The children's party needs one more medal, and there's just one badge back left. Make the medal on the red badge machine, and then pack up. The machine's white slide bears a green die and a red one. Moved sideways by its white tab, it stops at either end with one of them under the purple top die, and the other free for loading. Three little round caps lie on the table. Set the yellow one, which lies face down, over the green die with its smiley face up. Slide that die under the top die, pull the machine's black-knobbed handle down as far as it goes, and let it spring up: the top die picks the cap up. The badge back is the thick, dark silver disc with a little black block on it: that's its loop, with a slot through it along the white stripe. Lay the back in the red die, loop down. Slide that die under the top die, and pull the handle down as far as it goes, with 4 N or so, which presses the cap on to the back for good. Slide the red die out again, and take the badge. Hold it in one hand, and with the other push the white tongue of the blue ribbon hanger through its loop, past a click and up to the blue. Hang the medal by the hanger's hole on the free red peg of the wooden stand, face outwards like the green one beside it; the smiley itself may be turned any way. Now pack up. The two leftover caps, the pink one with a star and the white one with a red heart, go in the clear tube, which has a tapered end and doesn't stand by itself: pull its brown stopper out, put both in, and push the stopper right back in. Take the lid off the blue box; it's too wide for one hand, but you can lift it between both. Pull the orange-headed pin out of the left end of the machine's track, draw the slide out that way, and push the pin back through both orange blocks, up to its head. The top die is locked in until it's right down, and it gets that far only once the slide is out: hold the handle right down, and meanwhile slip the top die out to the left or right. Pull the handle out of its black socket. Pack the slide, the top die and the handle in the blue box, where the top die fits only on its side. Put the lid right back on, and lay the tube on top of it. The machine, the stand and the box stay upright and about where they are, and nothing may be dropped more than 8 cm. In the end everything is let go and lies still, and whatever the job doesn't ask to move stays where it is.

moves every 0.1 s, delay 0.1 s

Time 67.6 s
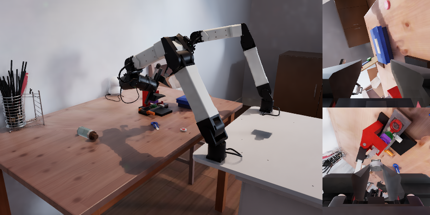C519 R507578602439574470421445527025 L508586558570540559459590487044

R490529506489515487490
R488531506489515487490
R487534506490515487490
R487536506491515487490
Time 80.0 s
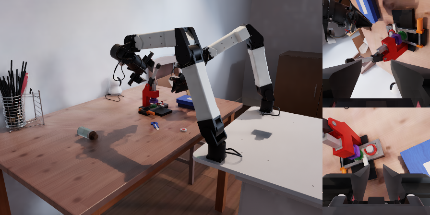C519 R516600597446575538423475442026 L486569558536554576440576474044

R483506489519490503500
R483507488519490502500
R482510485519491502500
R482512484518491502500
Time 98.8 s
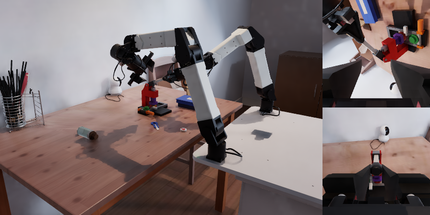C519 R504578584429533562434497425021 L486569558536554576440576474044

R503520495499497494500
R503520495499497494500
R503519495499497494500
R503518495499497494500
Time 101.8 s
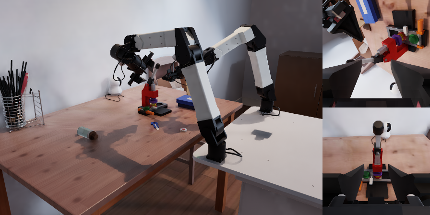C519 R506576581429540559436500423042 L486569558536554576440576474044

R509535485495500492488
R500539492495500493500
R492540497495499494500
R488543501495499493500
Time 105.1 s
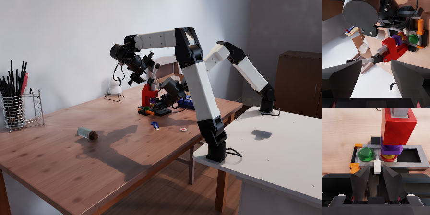C519 R492616586437557553436500423026 L486569558536554576440576474044

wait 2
R503500505
R507500509
R512498515
R512493517
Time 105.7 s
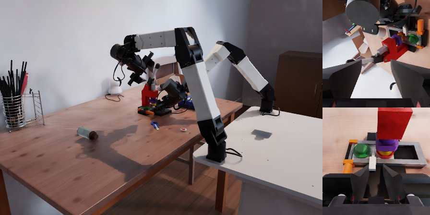C519 R495618588438558552436501423026 L486569558536554576440576474044

R509493515
R507494512
R507494510
R507495510
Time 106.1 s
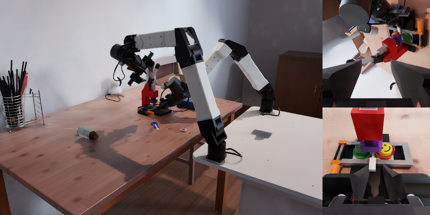C519 R499618593438558552436501423026 L486569558536554576440576474044

R505495509
R502494506
R503494506
R504495507
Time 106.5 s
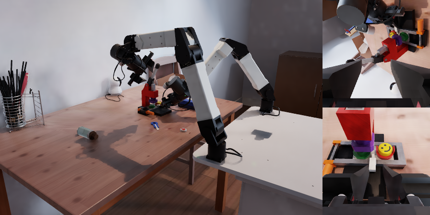C519 R501618595437558552436501423026 L486569558536554576440576474044

R504495508
R503495507
R502495505
R502494504
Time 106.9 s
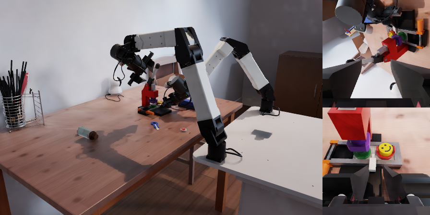C519 R502618597436558551437499422026 L486569558536554576440576474044

R502495504
R502495505502502500500
R502494505502502500500
R502494505502502500500
R502495505502503500500
R502496504502503500500
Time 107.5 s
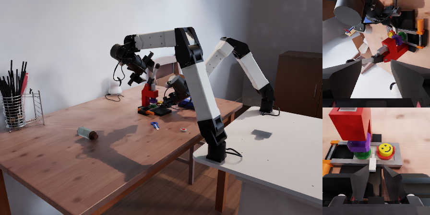C519 R502618597436558551438500422026 L486569558536554576440576474044

R502497505502503500500
R501497505
R501498504
R502498504
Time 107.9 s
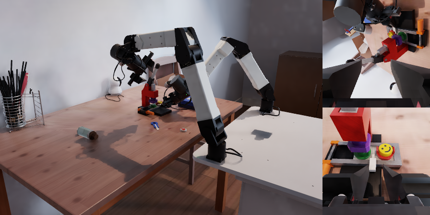C519 R502617597437558551437500422026 L486569558536554576440576474044

R501498504
R501499504
R501499503
R500497497 L503511495496501506500
R498494492 L505521491492503513500
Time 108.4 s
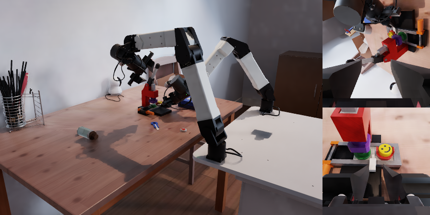C519 R502617596437558552436501423026 L487570558536556575440575473044

R507486486 L505524489490504518500
R516480479 L504522489490504519500
R513487481497497500500 L502514492494503513500
R502500481495494500500 L502514492494503513500
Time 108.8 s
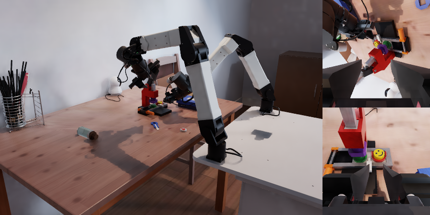C519 R507608595440554559432504427026 L489578554527570566425558468044

R497509484494493499500 L503517490492504515500
R495508484494493499500 L504521489490505518500
R494507484494493499500 L503523489490505519500
R494507484494493499500 L503527489490505519500
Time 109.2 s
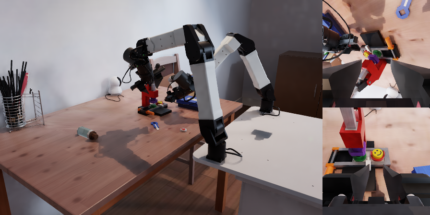C519 R508608595440554559432504427026 L491586549516582555414539467044

R495506486495494500500 L502529489490505519500
R496505489496496500500 L501532490490505518500
R498504494498498500500 L501534491491504517500
R499503497 L499526493494503513500
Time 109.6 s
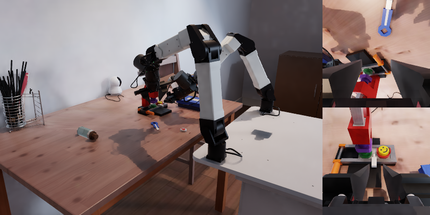C519 R507609592438557554435501424026 L493597545504590544407519469044

R499502499 L498524495496503511500
L498525497497502509500
L500524498497502508500
L499519499498502507500
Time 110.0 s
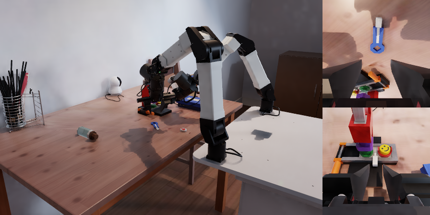C519 R506610591438557553436501424026 L494609542494593537404505472044

L498515500499501505500
L498513501
L498511501
L499508501
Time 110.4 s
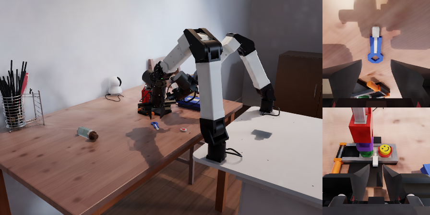C519 R506610591437557553436501424026 L494614542491593536404501473044

L499507501
L499508501
L499508500
L499507500
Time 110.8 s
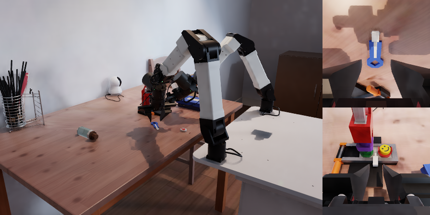C519 R506610591437557553436501424026 L494618542491593537404501473044

L499504500
hold
hold
hold
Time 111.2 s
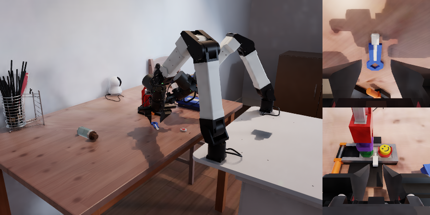C519 R506610591437557553436501424026 L494619542490592537404501473044

hold
L500503500
L500506500
L500508501
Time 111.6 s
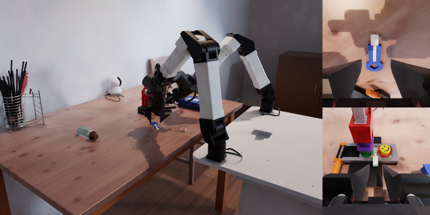C519 R506610591437557553436501424026 L494620542490592537404500473044

L500505501
L500505501
L500506501
L500507500
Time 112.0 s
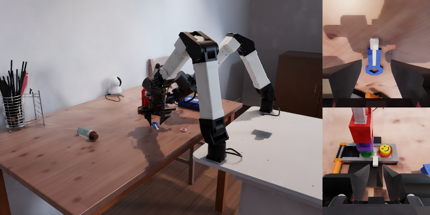C519 R506610591437557553436501424026 L494622542490592537404500473044

L500507500
L500504501
L500500500
L500500500500500500500
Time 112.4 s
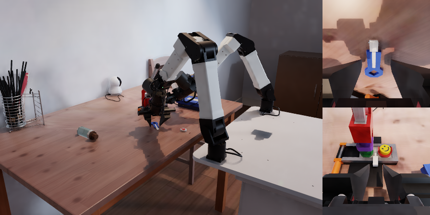C519 R506610591437557553436501424026 L493623543489592538404500473044

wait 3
L500500500499500499500
L500500500499500499460
L501500499499500499460
L501500499499500499470
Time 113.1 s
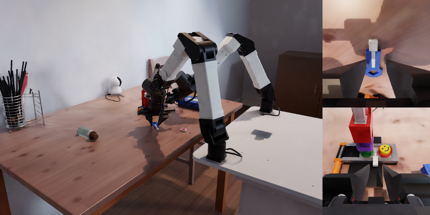C519 R506610591437557553436501424026 L493623543490592537404500473019

L501500499499500500482
L501500499499500500482
L501500500500500500482
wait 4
R503495508496501500500 L500491500
R506490516492502500500 L500481499
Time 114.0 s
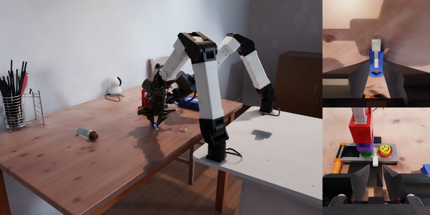C519 R506610592438557553436500424026 L494623543490593536404500473019

R510485525488504501516 L499469503
R511484527486505501516 L497462506
R510488522486504500508 L498466505502500501490
R509490517487504500500 L497467508503500501490
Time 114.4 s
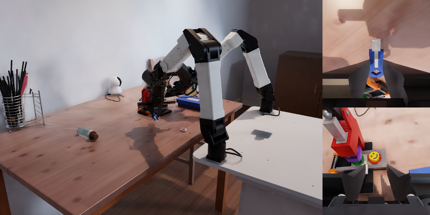C519 R510604602440564547431487429041 L493610544490592537403500474019

R507491514487504500500 L495466513504500501490
R507490514487504500500 L494463517506500502490
R505493509490503500500 L497475512504500501490
R504494507490503500500 L496476515505501501490
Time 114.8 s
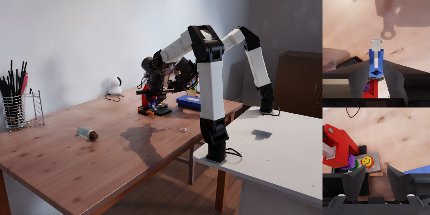C519 R511601607442570542427478435041 L492600548488591541403499474019

R504494506489504500500 L494473521507501502490
R505492509488505500500 L492468526508501502490
R504494506491504500500 L494478519506501501490
R504495505488505500500 L497491508503500500490
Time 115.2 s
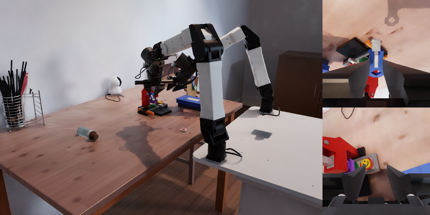C519 R512599609444575536424470442041 L489590555486587547403498475019

R503494505484507500500 L500498503
R503494504481510499500 L499498503
R502497501480510498500 L499498503
R502502497480510497500 L499498503
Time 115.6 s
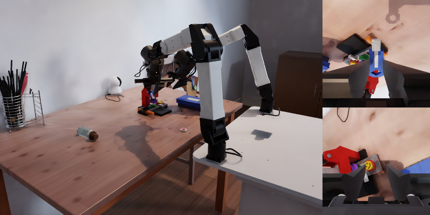C519 R512596611446580527419460457041 L489589556486587548403498475019

R502503497480511497500 L498498503
R500504495480512497500 L498498503
R499504494481512496500 L499498502
R498505492481512496500 L499498501
